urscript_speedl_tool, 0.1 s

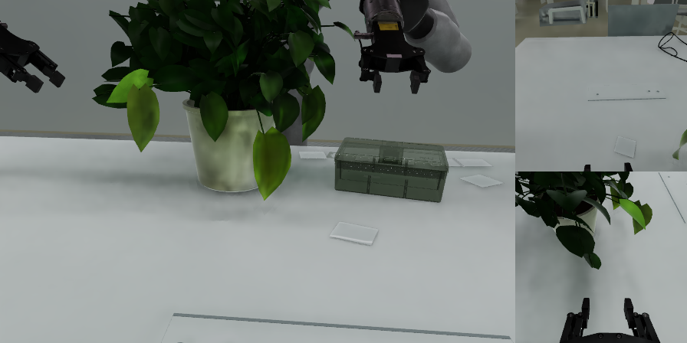R -308 78 635, 77 62 -15, -20 1 -98, 43. L 190 74 604, -8 50 -86, -100 -1 9, 43. Camera 245, 0 32 95, 100 -1 0

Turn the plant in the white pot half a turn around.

speedl(in_tool([0.000, 0.000, 0.000, 0.00, 0.00, 0.00]), a=5) # right
rq_move(97) # right
speedl(in_tool([0.000, 0.000, 0.000, 0.00, 0.00, 0.00]), a=5) # left
rq_move(97) # left
